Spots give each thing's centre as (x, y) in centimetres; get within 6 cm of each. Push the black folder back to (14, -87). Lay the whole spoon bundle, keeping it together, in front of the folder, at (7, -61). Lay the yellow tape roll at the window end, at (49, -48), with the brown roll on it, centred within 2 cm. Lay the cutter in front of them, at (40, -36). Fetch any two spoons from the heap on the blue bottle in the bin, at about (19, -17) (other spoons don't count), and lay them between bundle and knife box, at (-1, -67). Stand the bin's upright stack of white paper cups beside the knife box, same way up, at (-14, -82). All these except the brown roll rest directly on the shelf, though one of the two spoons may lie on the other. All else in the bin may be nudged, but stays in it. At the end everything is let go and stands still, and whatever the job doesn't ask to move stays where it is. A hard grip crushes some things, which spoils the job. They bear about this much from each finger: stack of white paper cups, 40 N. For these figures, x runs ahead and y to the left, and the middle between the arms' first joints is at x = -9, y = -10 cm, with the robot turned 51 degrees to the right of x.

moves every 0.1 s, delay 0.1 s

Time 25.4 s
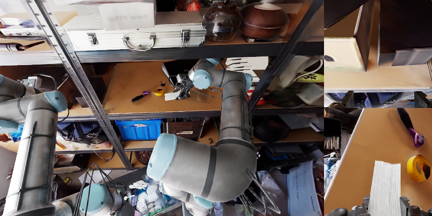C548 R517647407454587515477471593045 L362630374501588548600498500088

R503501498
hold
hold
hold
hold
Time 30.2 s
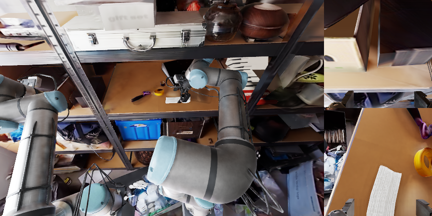C548 R517648406463592512477479595087 L362630374501588548600498500088

R477509511496494483500
R467511517495492477500
R456510522496490471500
R445508528499489466500
R433503532503489463500
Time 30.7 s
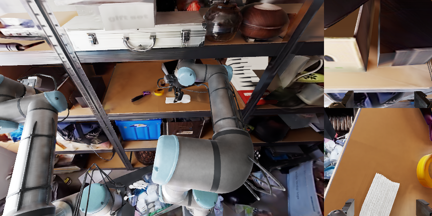C548 R509651409480598507468487594087 L362630374501588548600498500088

R422498535508489462500
R411492534513489463500
R404486531517489465500
R401482526520490469500
R404480519520491474500
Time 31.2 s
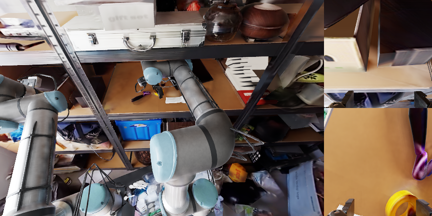C548 R486650418517597516453494588087 L362630374501588548600498500088

R415481513519493480500
R434485508515495486500
R456490504510496492500
R474495502506498496500
R486498501503499498500
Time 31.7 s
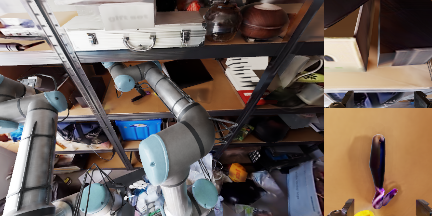C548 R463645420533587535445488583087 L362630374501588548600498500088

R493500501
R497501501
R499501501
hold
hold
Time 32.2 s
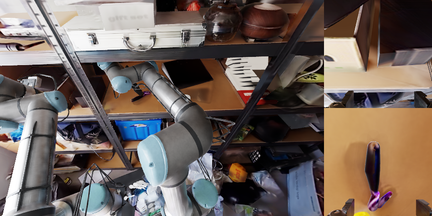C548 R461645421534586537444487582087 L362630374501588548600498500088

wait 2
R499504498499499498492
R499507495498499495492
R498511493498499493483
R497513491497499491483
R497514490497499491479
R497515490497498490483
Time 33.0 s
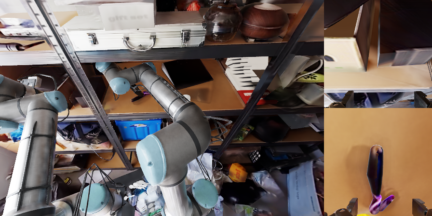C548 R460647419538585536443491582077 L362630374501588548600498500088

R497515490497498491482
R497515491497498491486
R498516492498499493488
R498516494498499494492
R499515495499499496495
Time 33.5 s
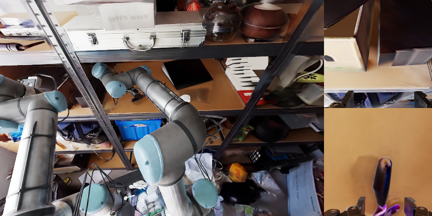C548 R459652417546582535441498581057 L362630374501588548600498500088

R500514497
R500511498499500499460
R500507499500500499460
R500505499500500500460
R500503499500500500460
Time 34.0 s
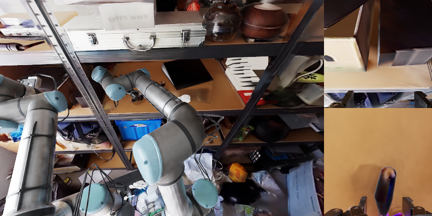C548 R459655416547581535441500581050 L362630374501588548600498500088

R500502499500500500460
R500501499500500500470
R500501499499500500476
R500501499499500500476
R500501499499500500476
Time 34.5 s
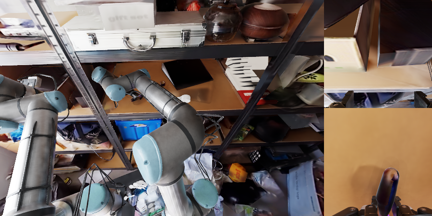C548 R459655416547581535441500581024 L362630374501588548600498500088

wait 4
R500496499
R500491500500498500490
R500487500502494501490
R499482500504489501490
R498479500506483503490
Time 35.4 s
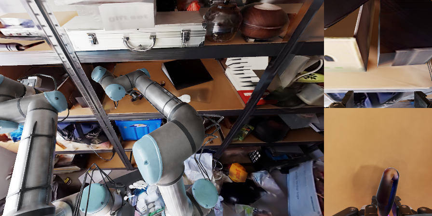C548 R459654416547581535440500580024 L362630374501588548600498500088

R498479499507479503490
R497479499508475504490
R497479498509473504490
R497478498510472504490
R497478498510471504490
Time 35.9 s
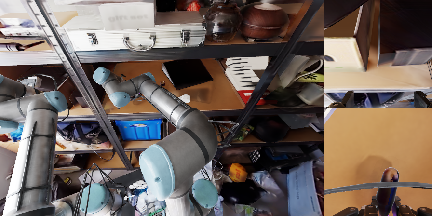C548 R458648416532580551422492562024 L362630374501588548600498500088

R498482498508478503490
R499487499506485502490
R500492499504491501490
R500495500502496500490
R501497500
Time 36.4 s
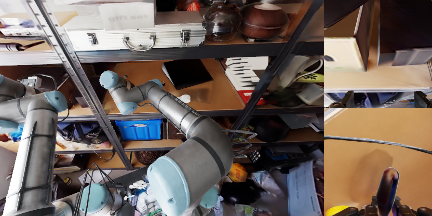C548 R457644415519577561412486546024 L362630374501588548600498500088

R501497500
R501498500
hold
hold
hold
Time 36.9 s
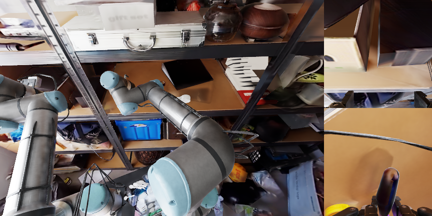C548 R457644415519576562412486545024 L362630374501588548600498500088

R469500496501491501490
R410500485502474503490
R380499477503466504490
R393500479503469504490
R423500483502478503490
R455500489501487502490
R477500494500494501490
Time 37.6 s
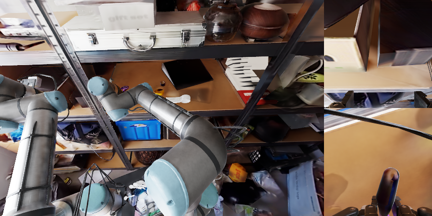C548 R432643409500575566404482520024 L362630374501588548600498500088

R488501497500497500490
R494501499
R497501499
hold
hold
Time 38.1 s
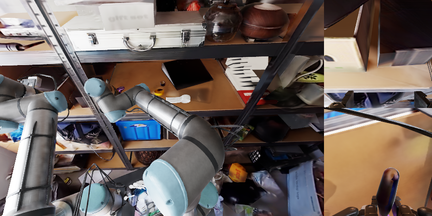C548 R427643408497575566403481516024 L362630374501588548600498500088

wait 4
R501504501499497498490
R501509501497494495490
R500513501496491493490
R500517501495490491490
R500519501494489490490
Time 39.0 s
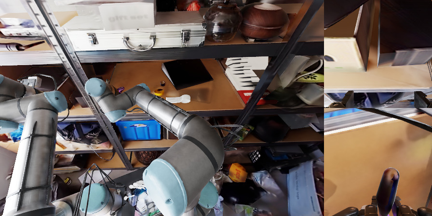C548 R427645408497576565402485513024 L362630374501588548600498500088

R499519501494488489490
R499518501494489490490
R499517501495490491490
R499516501496492493490
R499515501497493495490
